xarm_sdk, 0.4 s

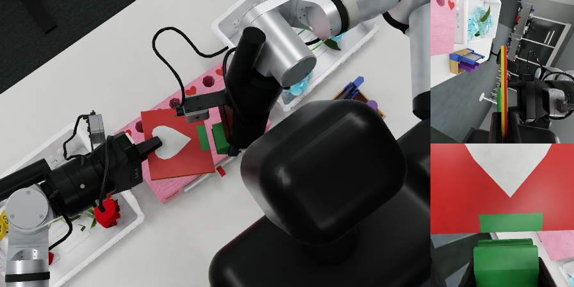R 246 -24 387, -16 45 -88, 85 -39 -36, 56. L 313 103 407, -8 -95 -29, 25 -30 92, 5. Camera 104 121 1354, 15 -11 -98, -60 -80 0
right.set_servo_cartesian([245.6, -23.6, 387.4, -157.8, -18.6, 57.8])
right.set_gripper_position(519)
left.set_servo_cartesian([312.6, 103.0, 407.3, 107.3, 15.4, -0.2])
left.set_gripper_position(46)

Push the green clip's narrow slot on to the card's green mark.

right.set_servo_cartesian([253.9, -21.7, 386.3, -157.9, -18.7, 57.8])
right.set_gripper_position(136)
left.set_servo_cartesian([312.5, 103.1, 407.2, 107.3, 15.3, -0.1])
left.set_gripper_position(0)
